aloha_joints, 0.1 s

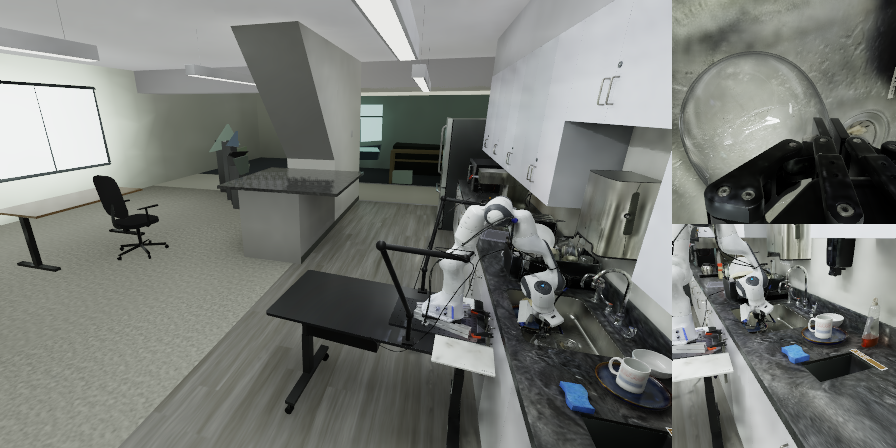R joints -24 15 14 -147 65 159 -63, 440 -52 90, 22 35 -91, 16 91 38, 8. Camera -16 -1718 1137, -34 88 -32, 93 36 0
[-0.427, 0.257, 0.243, -2.570, 1.130, 2.779, -1.093, 0.09]

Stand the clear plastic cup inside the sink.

[-0.425, 0.251, 0.253, -2.589, 1.172, 2.818, -1.127, 0.00]
